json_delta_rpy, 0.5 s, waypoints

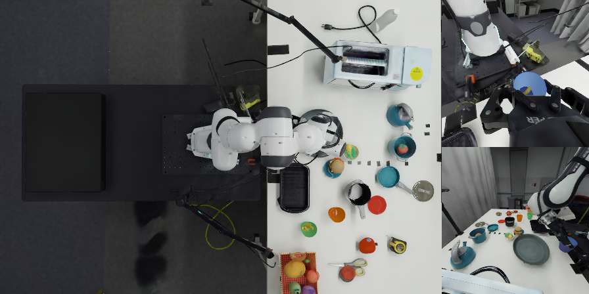R 277 73 123, -68 35 -65, 43 90 3, 78. Camera -50 -53 1992, 2 1 -100, 100 -1 2

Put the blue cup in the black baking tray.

{"arm": {"position": {"x": 52.2, "y": -7.0, "z": -0.5}, "rotation": {"roll": 3.4, "pitch": -16.5, "yaw": 24.3}, "grip": 0.42}}
